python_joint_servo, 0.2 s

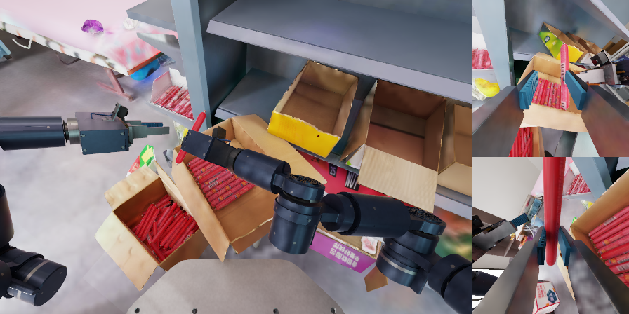R joints 143 -101 12 93 3 -59 -74, 510 109 648, 61 70 -36, 24 -60 -77, 15. L joints -110 -85 109 -134 -45 86 -13, 525 176 682, 44 -81 -40, -72 -58 39, 37. Torso joints 170. Base. Camera 154 -1 1063, 60 0 -80, 0 -100 0
right.servo_j([2.494, -1.757, 0.214, 1.628, 0.050, -1.027, -1.285])
right.gripper.move(0.015)
left.servo_j([-1.925, -1.485, 1.909, -2.343, -0.790, 1.503, -0.222])
left.gripper.move(0.037)
torso.move(0.170)
base.move(0.000, 0.000, 0.000)

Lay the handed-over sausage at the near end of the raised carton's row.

right.servo_j([2.505, -1.819, 0.257, 1.681, 0.131, -1.271, -1.229])
right.gripper.move(0.000)
left.servo_j([-1.931, -1.382, 1.861, -2.348, -0.860, 1.587, -0.212])
left.gripper.move(0.078)
